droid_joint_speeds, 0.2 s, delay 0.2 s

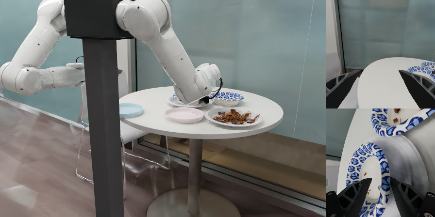R joints -66 -66 66 -76 98 34 -30, 591 -123 43, 63 45 -64, -26 -65 -71, 30. L joints 135 -91 -104 -130 -12 0 -13, 371 251 194, 100 -4 -7, -4 -100 4, 72. Camera -779 -720 444, 82 49 -30, 51 -86 0

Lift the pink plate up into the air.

[-0.26, 0.21, 0.19, -0.55, 0.25, 0.04, -0.35, 0.57, 0.00, 0.00, 0.00, 0.00, 0.00, 0.00, 0.00, 0.00]
